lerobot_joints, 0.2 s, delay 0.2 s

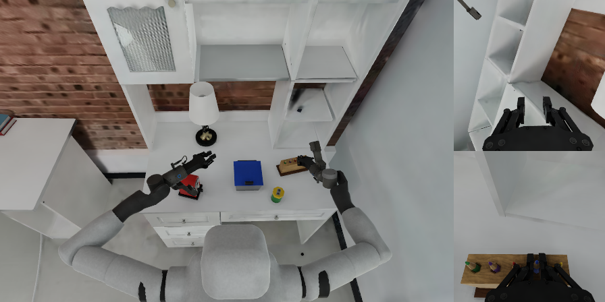R joints 54 65 -64 -78 75 23 4, 619 -387 92, 81 20 -55, 24 -97 0, 7. L joints -74 70 78 -115 77 -8 4, 496 70 311, 61 -79 -9, 72 60 -34, 25. Camera -96 25 1195, 57 -2 -82, -2 -100 1
{"right_j1.pos": 54.1, "right_j2.pos": 65.1, "right_j3.pos": -64.3, "right_j4.pos": -77.6, "right_j5.pos": 75.0, "right_j6.pos": 22.6, "right_j7.pos": 4.1, "right_grip.pos": 10, "left_j1.pos": -74.1, "left_j2.pos": 69.6, "left_j3.pos": 78.1, "left_j4.pos": -114.9, "left_j5.pos": 76.7, "left_j6.pos": -7.5, "left_j7.pos": 4.2, "left_grip.pos": 35}

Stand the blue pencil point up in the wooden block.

{"right_j1.pos": 54.1, "right_j2.pos": 65.1, "right_j3.pos": -64.3, "right_j4.pos": -77.5, "right_j5.pos": 75.0, "right_j6.pos": 22.5, "right_j7.pos": 4.2, "right_grip.pos": 31, "left_j1.pos": -74.1, "left_j2.pos": 69.6, "left_j3.pos": 78.1, "left_j4.pos": -114.9, "left_j5.pos": 76.7, "left_j6.pos": -7.5, "left_j7.pos": 4.2, "left_grip.pos": 36}
